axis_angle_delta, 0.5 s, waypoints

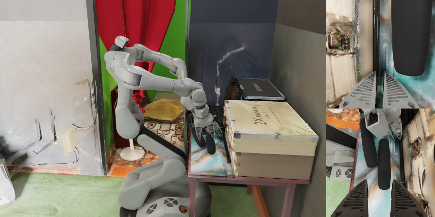R 265 -257 112, 18 34 -92, 98 3 21, 68. L 365 -31 21, 69 1 -73, -73 0 -69, 19. Base. Camera 178 -1789 840, -10 93 -34, 99 11 0

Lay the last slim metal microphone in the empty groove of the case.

right rotation: -0.05 -0.26 -0.96 0.1; gripper: 7.0
left position: -0.3 0.0 0.6; rotation: 0.04 -0.90 -0.44 0.2; gripper: 1.9
base: 0.0 0.0 0.0
